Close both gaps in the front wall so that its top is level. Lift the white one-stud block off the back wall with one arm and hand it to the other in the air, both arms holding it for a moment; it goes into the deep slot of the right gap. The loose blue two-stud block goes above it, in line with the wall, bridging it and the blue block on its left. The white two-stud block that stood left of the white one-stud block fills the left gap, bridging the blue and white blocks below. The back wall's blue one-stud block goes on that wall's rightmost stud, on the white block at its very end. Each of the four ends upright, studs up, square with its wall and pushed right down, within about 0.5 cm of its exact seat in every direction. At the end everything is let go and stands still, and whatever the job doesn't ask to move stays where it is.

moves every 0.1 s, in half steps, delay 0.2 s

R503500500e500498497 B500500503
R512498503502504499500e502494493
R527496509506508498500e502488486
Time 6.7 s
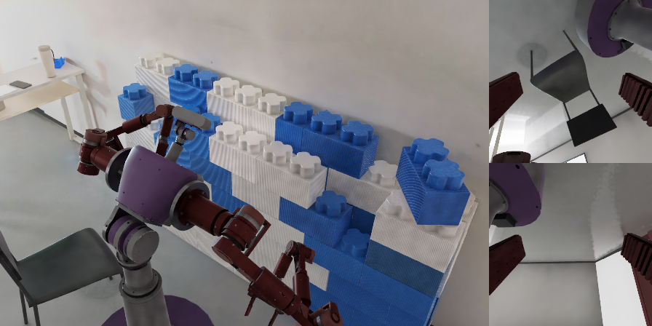C535 R512851497458569442581499441092e552800451 L390798661470589465521471407092e333772690

R542492513508512497500e504484482
R556486515509516496500e506478478
R571482517514518495500e508472471
R585474519517518492500e509466468
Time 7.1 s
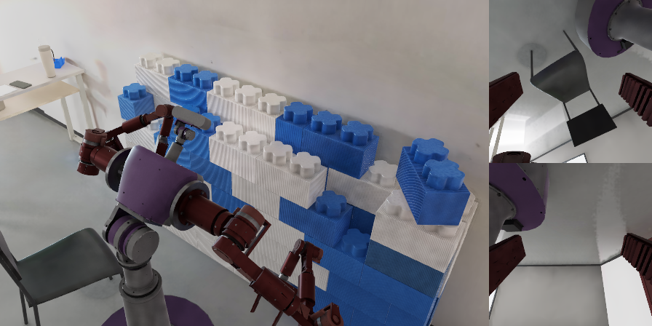C535 R518849500455573448576501435092e553798449 L389798661470589465521471407092e332771690

R599466518520520490500e510460467
R611456517520522487500e512454463
R625440513524522485500e513448465
R633428510527518482500e515444464
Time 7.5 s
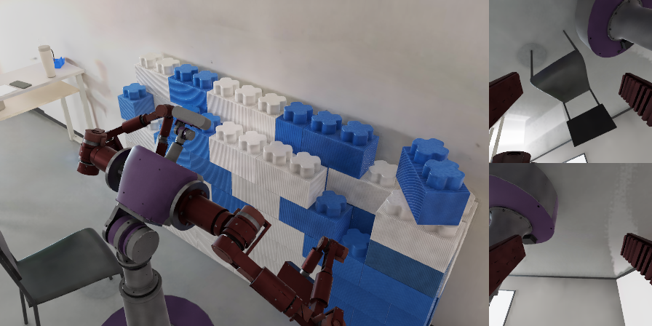C535 R538843505453582466566507425092e555790443 L389798661470589465521471407092e332771690

R640412506527518477500e516438465
R644394504528516474500e516432468
R643378500529512473500e517426470
R640358499531510469500e517422472
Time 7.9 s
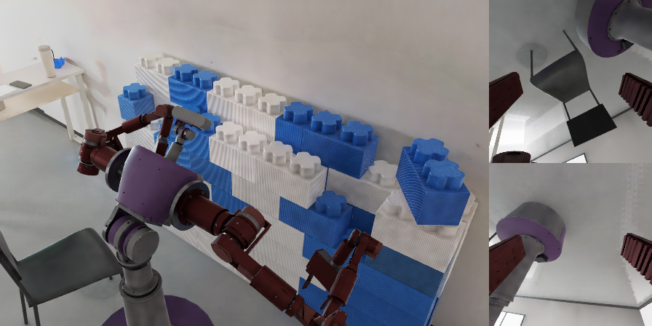C535 R567825508463592491557514419092e558778436 L389798661470589465521471407092e332771690

R632342498532506466500e515420476
R622328498531502464500e515418481
R607316499529500463500e515416486
R591306501528498461500e514414489
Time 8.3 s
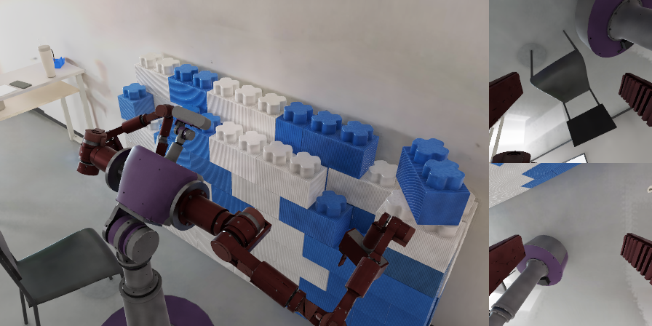C535 R596793508486598516557521420092e562761430 L389798661470589465521471407092e332772690

R574302504527494462500e514414495
R556298508525490461500e512416499
R537300509525488461500e508420504
R521312511522488463500e508426507
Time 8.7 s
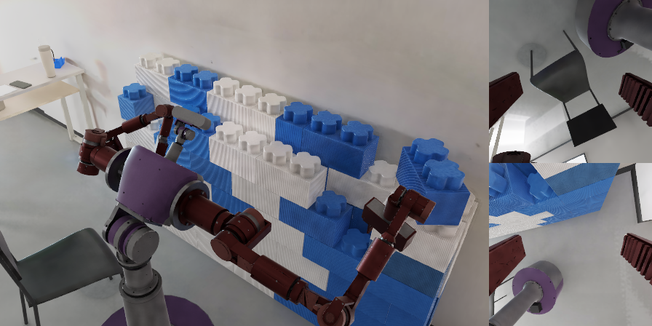C535 R615751509513592538566521428092e565743428 L389798661470589465521471407092e332772690

R506322515519488465500e506428511
R495336516517486467500e505434514
R486350515515486471500e504442512
R481370515513488475500e502448513
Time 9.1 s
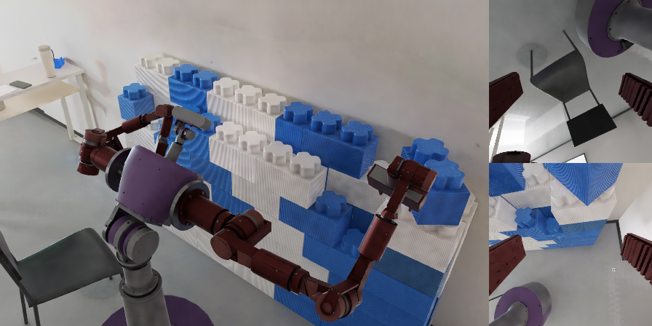C535 R618710512532578555577512438092e566727430 L389798661470589465521471407092e332772690

R481394515511490479500e501458512
R483420510508492484500e500468510
R486444508506494488500e500476507
R492468506502496493500e501488504
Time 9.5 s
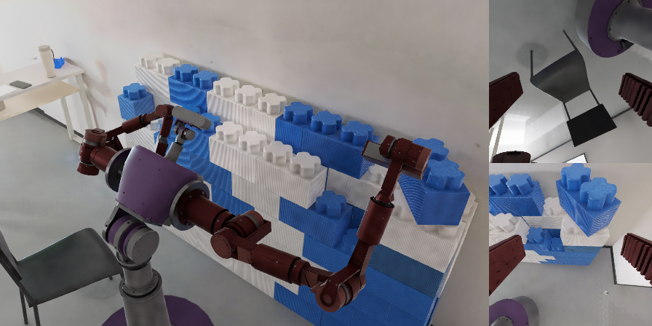C535 R614684515539565565584504446092e567717432 L389798661470589465521471407092e332772690

R498490501e500494503
hold
hold
hold
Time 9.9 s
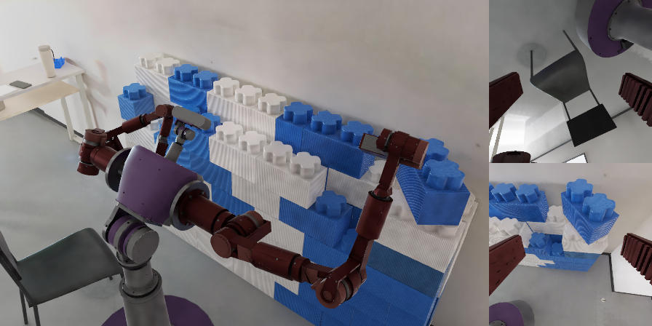C535 R613677516540562568586501448092e567714433 L389798661470589465521471407092e332772690

hold
B505500498
B510500497
B515500497
B518500497
B519501496
B519501496
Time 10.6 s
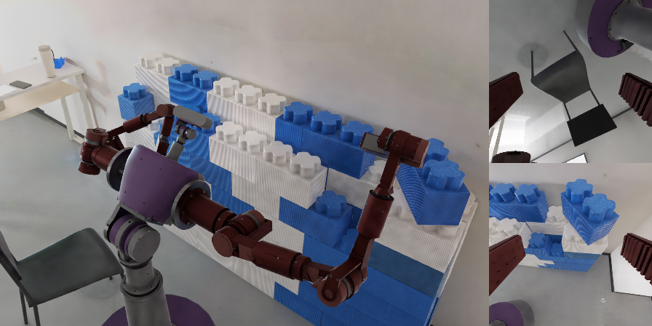C535 R614678517540562567586501448092e568714435 L391798663470589465521471407092e334772691

B519501496
B519501496
B519501496
B519501496
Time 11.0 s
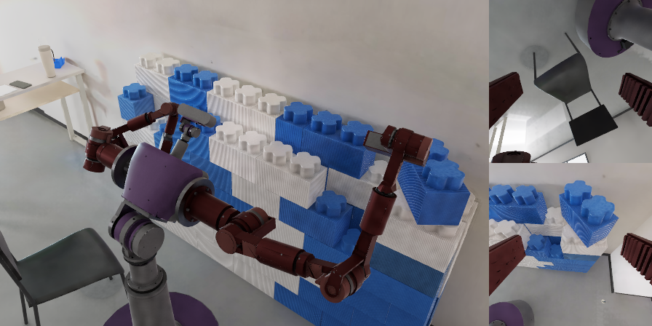C535 R617678520541562567585501448092e570714437 L395798667470589466520471407092e338772696

B519501496
B519501496
B519501496
B519501496
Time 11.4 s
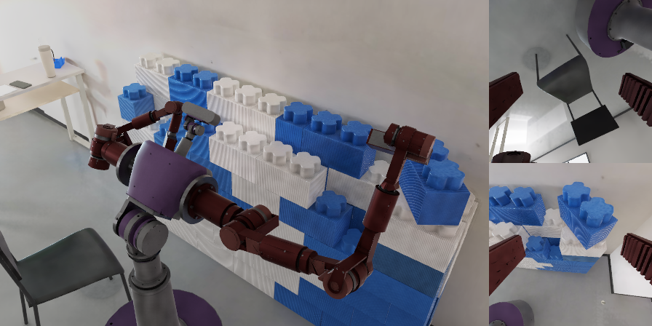C535 R620678522541562567585501447092e573714440 L399798671469589466519471406092e342772700

B519501495
B519501495
B519501496
B515501497
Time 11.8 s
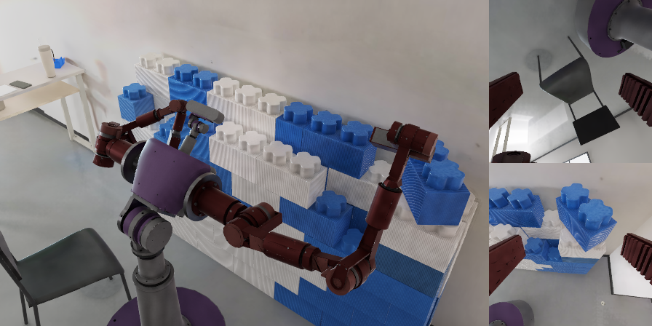C535 R623678524542562566584501446092e575714443 L403798675469589466519471406092e346772704

B510501498
B505501499
hold
hold
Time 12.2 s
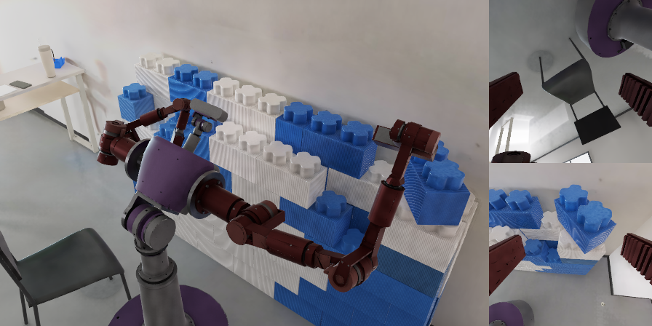C535 R625678526542562566584501446092e577714445 L406798678469589466518471406092e350772708

hold
R490500516499494498485 L508484504502500496486
R481502531497488500485 L515466506504500492486
R468506556492480499500 L527438511507498487495e503434526
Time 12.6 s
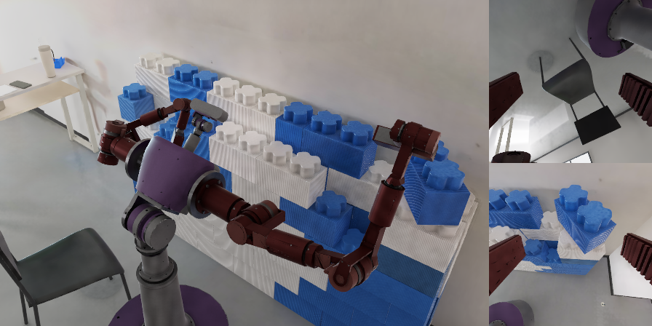C535 R625678527542562566584501446087e577713445 L406798678469589466518471406088e350770709

R456508579490474498500 L538416518511498481500e504412533
R445510594489468499500 L546398525514498476500
R441510602486464499500 L549390525513498474500
R441510605485462497500 L552388522513500474500e519410520
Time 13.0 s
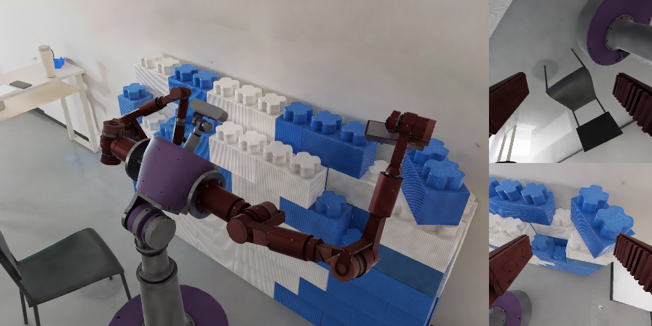C535 R617679540531565569592497461078e577708448 L413783681480594472515474405080e352758713

R439512606486462499500 L553388524514498473500e513400516
R439512606486464499500 L562392529515498475500
R440512603486464499500 L571400533514498476500
R438512604486464499500 L580410535512498477500e531426503
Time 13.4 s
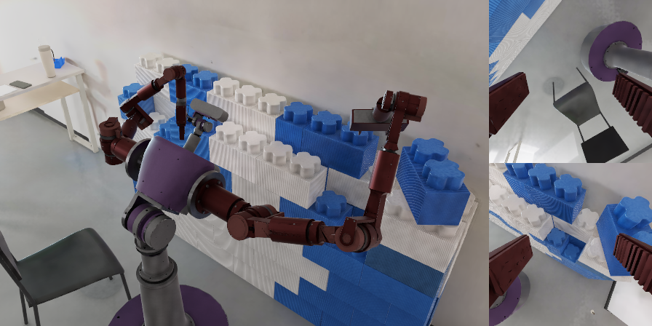C535 R604681562513572568599492489078e580697457 L425760686499598481512481403080e357741717

R438510604485464497500 L584418537511500478500e528428500
R438512604485464497500 L591428542511498478500
R438514604486464499500 L599440543512498480500
R437520603486464499500 L605454547509498482500
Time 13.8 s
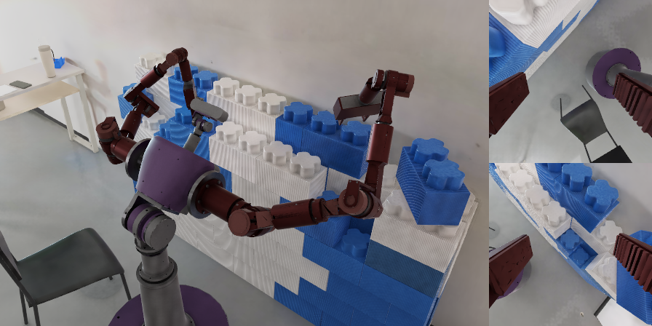C535 R590683584496579561598490518078e582685474 L442741694517598490510488401080e365727717

R435520601486466499500 L607462547507498484500
R434522600486466499500 L609470548507498487500
R431526599486466499500 L612474549507500487500
R430528598487470500500 L611476549507500487500
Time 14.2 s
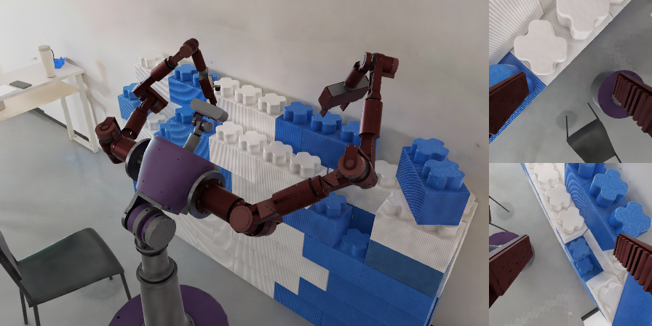C535 R577686606483585550589492544078e582677497 L465731705530595496510493401080e377720715

R430532598489470499500 L612476549507498487500
R434532590489472499500 L605476544506498488500
R436530583489474499500 L599478543507500489500
R447524568492478499500 L582482534505500491500
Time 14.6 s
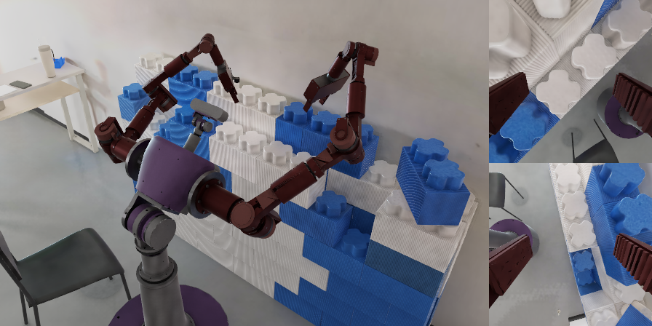C535 R563692627473589537576496565078e578673523 L490726716539592501510497401080e390714711

R456520556493482498500 L565486527504498492500
R470514540494488499500 L545490520
R479510525497492500500 L530492512503500497500
R492504512 L514496504
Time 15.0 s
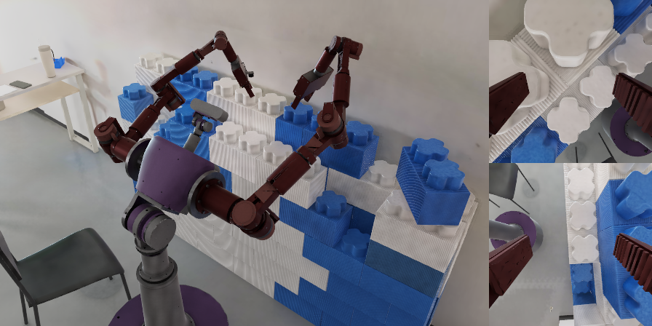C535 R552696641469591528565499576078e571673542 L506722723545589505511500401080e400710706

hold
hold
hold
hold
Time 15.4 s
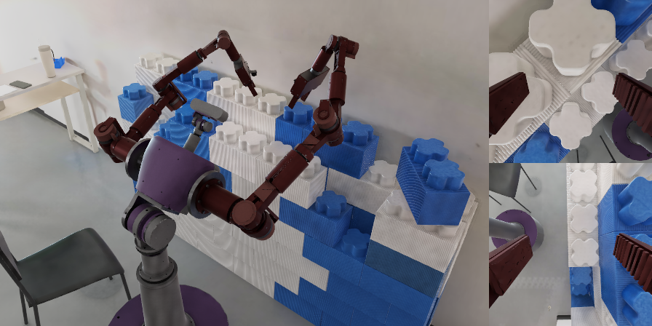C535 R550697643468591526563500578078e568673546 L509721724546588506511501401080e403709705

L508514501
L516530500
L523546500
L528556500497500500500
L523548500
L516534500
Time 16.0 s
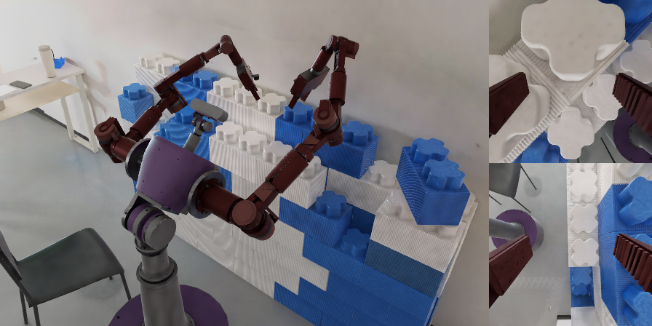C535 R550697643468591526563500578078e568673546 L512728725546588506511501401080e404712705

L514528501
L514526501
L511524501
L511524501
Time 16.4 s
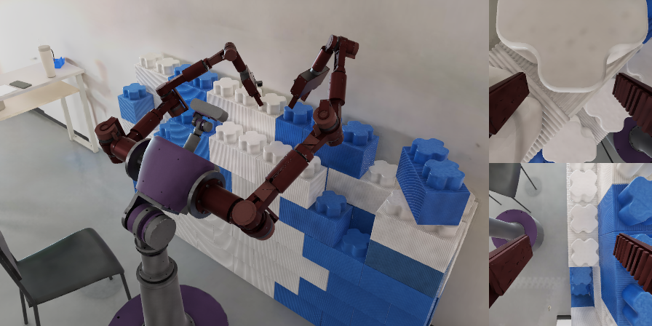C535 R550697643468591526563500578078e568673546 L516736725547588505511500401080e405716705

L511522501
L510520500
L506512501
L502504499
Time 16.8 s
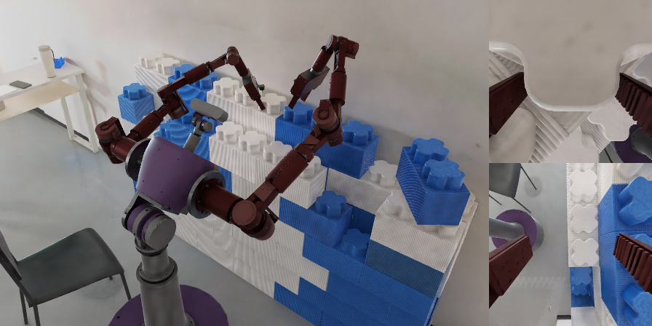C535 R550697643468591526563500578078e568673546 L519741725546588505511500401080e406719705

hold
hold
L500500500500500500460
L500500500500500500460
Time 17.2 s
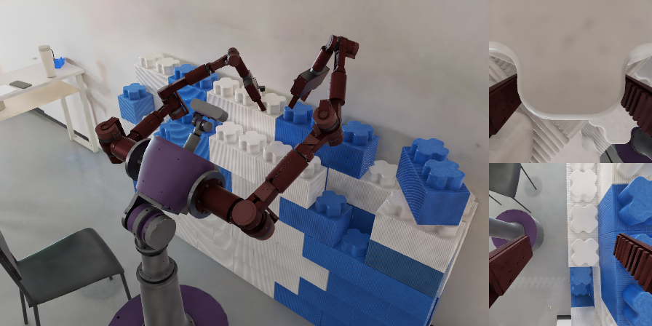C535 R550697643468591526563500578078e568673546 L519742725546588505511500401080e407719705

L498500501500500500460
L500500500500500500460
L500500500500500500460
L500500500500500500460
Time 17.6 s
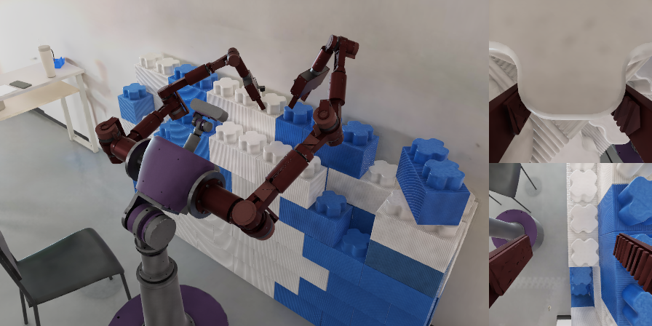C535 R550697643468591526563500578078e568673546 L519742725546588505511500401055e407719705

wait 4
L500484500
L500468500
L500446500
L500430500
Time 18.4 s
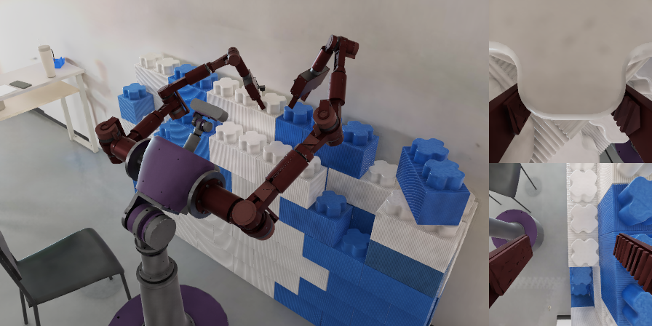C535 R550697643468591526563500578078e568673546 L519740725546589505511500401055e408718704

L501432502
L500438500
L500454500
L502470499
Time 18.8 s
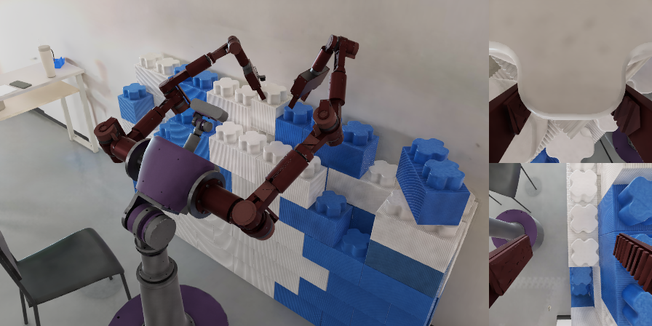C535 R550697643468591526563500578078e568673546 L519727726546589505511500401055e411709700

L502486499
L500496500
hold
hold
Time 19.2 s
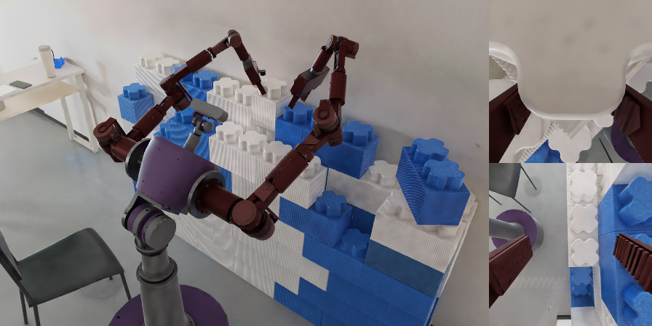C535 R550697643468591526563500578078e568673546 L519721725546589505511500401055e412705698

L487500484
L476500468
L456498448
L439498428
L430500420
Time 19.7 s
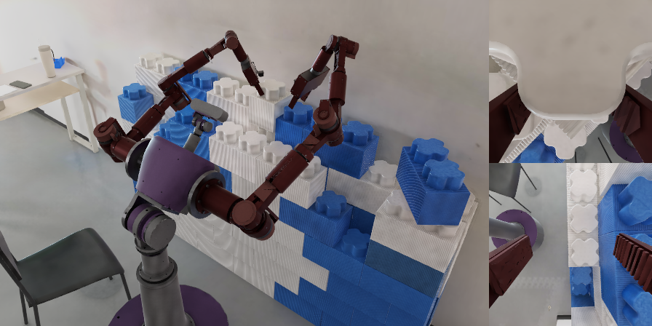C535 R550697643468591526563500578078e568673546 L516721720546589505511500401055e408707701

L428498414
L429498416
L433498420
L453500433502506499490
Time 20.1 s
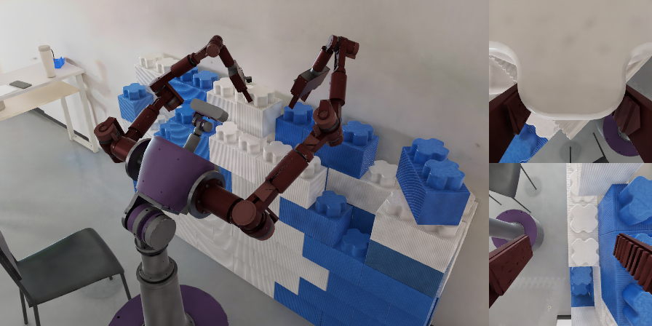C535 R550697643468591526563500578078e568673546 L501721702546589505511500401055e397711708

L471498441502510499490
L511496447500522500490
L547496449500534500490
L572496442498546501490
